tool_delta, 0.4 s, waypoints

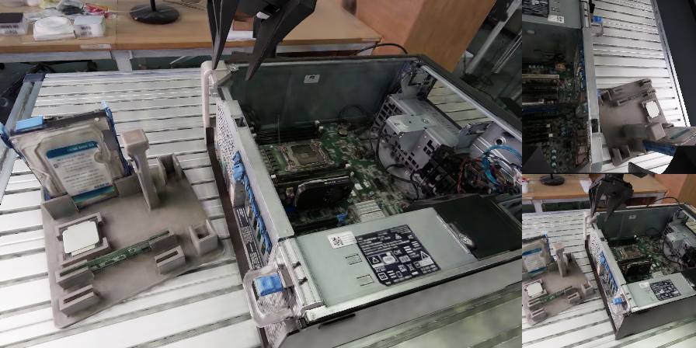R -16 174 348, -14 76 -64, -93 -32 -17, 43. Camera 397, 8 73 68, 99 -11 0

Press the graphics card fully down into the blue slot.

R488541516467502559499
